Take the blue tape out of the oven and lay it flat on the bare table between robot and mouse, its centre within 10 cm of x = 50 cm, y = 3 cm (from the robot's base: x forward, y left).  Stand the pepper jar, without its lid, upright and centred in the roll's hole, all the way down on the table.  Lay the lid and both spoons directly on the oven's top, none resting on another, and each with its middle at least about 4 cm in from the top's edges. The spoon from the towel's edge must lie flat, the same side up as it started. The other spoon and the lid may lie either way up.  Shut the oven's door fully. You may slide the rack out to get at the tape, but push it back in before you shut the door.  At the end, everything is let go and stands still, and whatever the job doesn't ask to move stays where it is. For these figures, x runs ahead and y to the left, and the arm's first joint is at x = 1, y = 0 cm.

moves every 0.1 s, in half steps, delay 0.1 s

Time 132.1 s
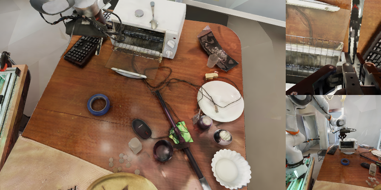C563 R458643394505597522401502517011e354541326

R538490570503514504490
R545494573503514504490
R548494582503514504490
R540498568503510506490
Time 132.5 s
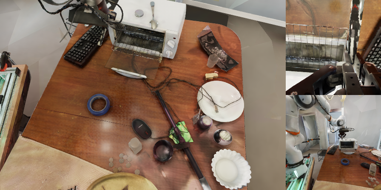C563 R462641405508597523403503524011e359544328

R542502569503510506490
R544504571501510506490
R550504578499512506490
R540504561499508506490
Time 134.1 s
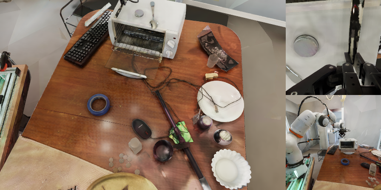C563 R478647448511597524407501538011e382572351

R527532513497502505490
R522530510
R520530506
R517526503
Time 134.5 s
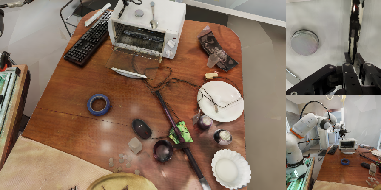C563 R480650450510597524408500538011e384577355

R512526500
R511526496
R509526492
R509526492
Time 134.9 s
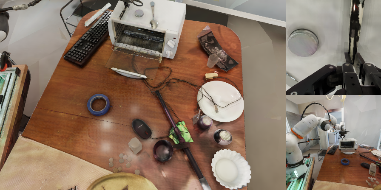C563 R481653451510597524408500538011e384580356

R509520492
R509516492
R511512494
R511508494
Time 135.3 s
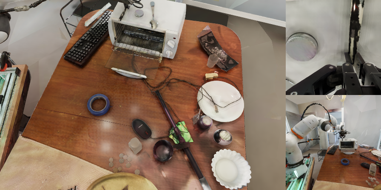C563 R481654451509597524408499538011e385581356

R511508494
R509510494
R509510492
R509510492
R509510492
R509510492
R509510492
R507510495
R505506495
R502502498
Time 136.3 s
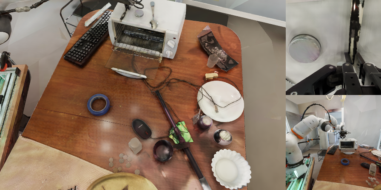C563 R482655451510597523408500539011e385582357

hold
hold
hold
hold
hold
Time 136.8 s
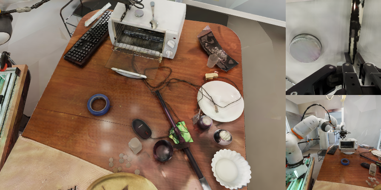C563 R482655451509597523408500539011e385582357

hold
hold
hold
hold
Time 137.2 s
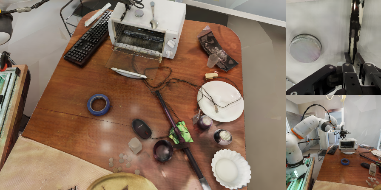C563 R482655451509597522408500539011e385582357

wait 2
R500504498500500500514
R500504498500500500513
R500504500500500500513
hold
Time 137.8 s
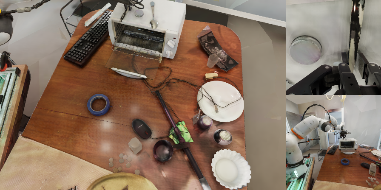C563 R482656450509597522408500539024e385582357

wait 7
R497474496
R496452491
R494426481
R488404472
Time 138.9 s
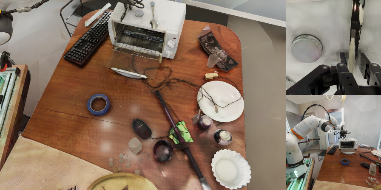C563 R483653450510597522408501539024e385581356

R479412443506500501500
R470426420510498500500
R465452411512498500500
R460476398514496497493
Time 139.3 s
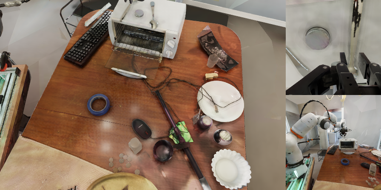C563 R484641444512596526408500539024e383573350

R453492393515496495493
R446502390515496495495
R448504412509498496500
R446504411509498496500
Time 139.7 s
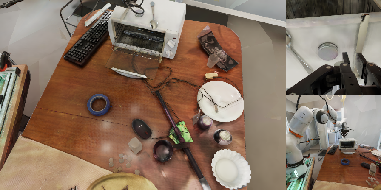C563 R483641430513593534408499538017e379563337

R446502411513498493500
R447500402517498493500
R455500415511500494500
R456508409511500492493
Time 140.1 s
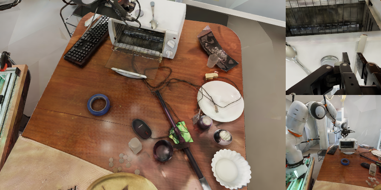C563 R480641419514590541407498537017e375556328

R456516411513500491493
R455522405516500489500
R462518420511500492500e446458464
R467534423511500492500e458470463
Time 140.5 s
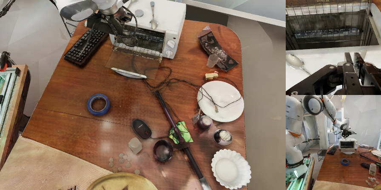C563 R478643408517586549407497536010e370552320

R470546430510500490500
R472558430514500489500
R475546442511502492500
R482558450513502491493
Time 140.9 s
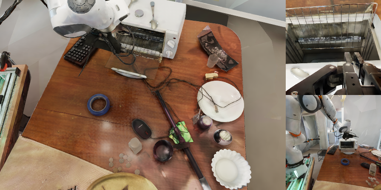C563 R476650399519582554407498536010e369552314

R491566463515500491493
R494580467517500491495
R492564477515500493500
R496566478517500493500
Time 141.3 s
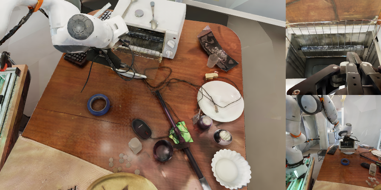C563 R476661393521579558407499536003e372557306

R498568480517500493500
R502576477517500493496
R502584487517502493496
R504586497515502493500
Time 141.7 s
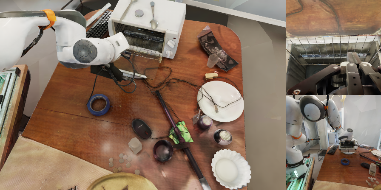C563 R477672390522574563406499535000e378566299

R505570503511502494500
R507560513507500495500
R511546516503500493500
R514538518499500494500
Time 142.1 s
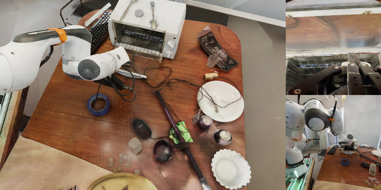C563 R477683391523571567406497535000e383576295

R513530516499502494500
R513524514499502494500
R512518508499502494500
R511516504497502494500
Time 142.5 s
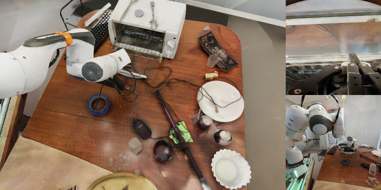C563 R477688394523571567406497535000e386580297

R509514502
R509514502
R509512504
R509510502
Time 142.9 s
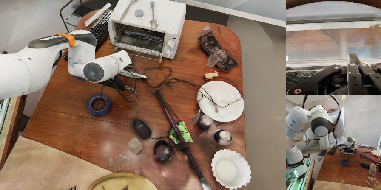C563 R478691395523571567406497535000e387582298

R508506500
R506500499
R506498497
R505494495
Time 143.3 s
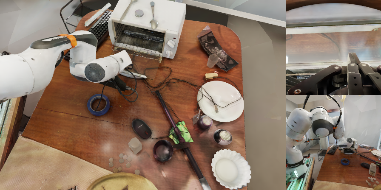C563 R478693395523571567406497535000e388583298

R505494495
R505494495
R505494495
R503494495
R502496498
hold
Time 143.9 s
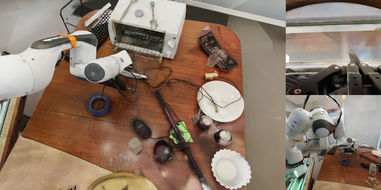C563 R479692395525571566407499536000e388584298

R498498498
R498498498
R497498496
R497498496
R497498496
R497498496
R497498496
R496498499
R496498499
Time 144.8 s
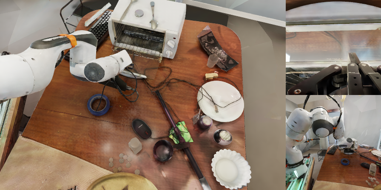C563 R480692395525571566407500536000e388584299

R494498499
R494500499
R494500499
R494500499
R494500499
R494500499
R499500516
R504500532
R511500549
R519500557
R526500560
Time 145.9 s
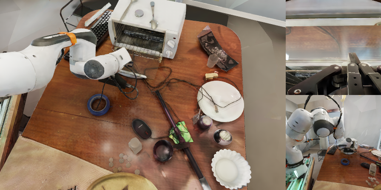C563 R479692400525571566406501534000e389584302

R532500559
R534502559
R534504559503504504500
R534504561505504503500
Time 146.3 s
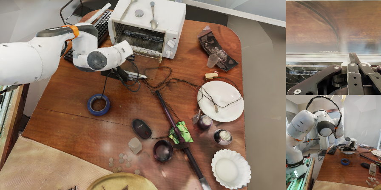C563 R481692408525572565406502534000e391585309

R534502563505504503500
R534502563505504503500
R532502561505504505500
R531500557505504505500
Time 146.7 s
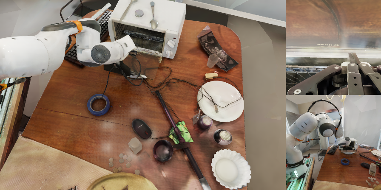C563 R484693416525571565406502534000e393587315

R529498554505504505500
R524498538503504506500
R523498532503504506500
R522496528503504506500
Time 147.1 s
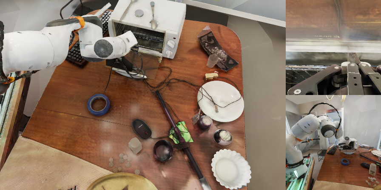C563 R485693422526571565406503534000e394589320

R520496529503504507500
R517496525505504507500
R517496525505502507500
R517496525505502507500
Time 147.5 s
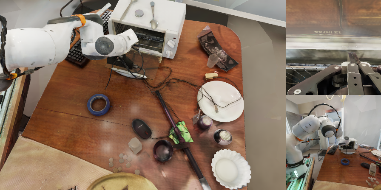C563 R487693424526571565406503534000e395589323

R517496527503502507500
R515496528503502507500
R513496524503502507500
R512494520503502507500
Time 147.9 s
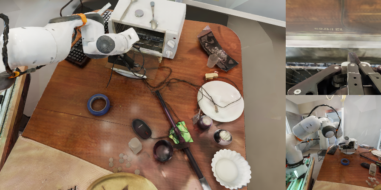C563 R488693426526571565406503535000e395590324

R510492519505502507500
R510490519505502507500
R510490519505502507500
R510490519505502507500
R510490519505502507500
R510490519505502507500
R510490519505502507500
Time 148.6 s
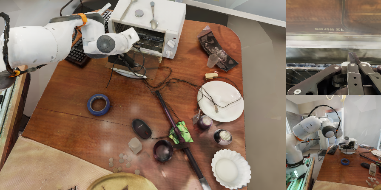C563 R488694426526572565406503535000e395590325

R509490517505502505500
R507490517
R499476494
R490464471
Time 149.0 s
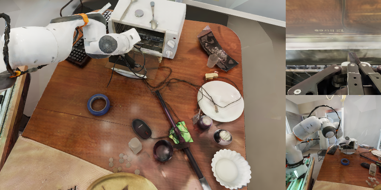C563 R488694426525572565406500535000e395591324

R480450447
R469438424
R466446431
R450454420
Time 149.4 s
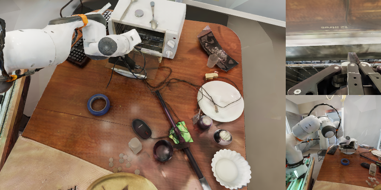C563 R490688421526569567407499537000e394588319

R432470411496494501500
R429484418494494501500
R419492410494494501500
R411500407494494499500
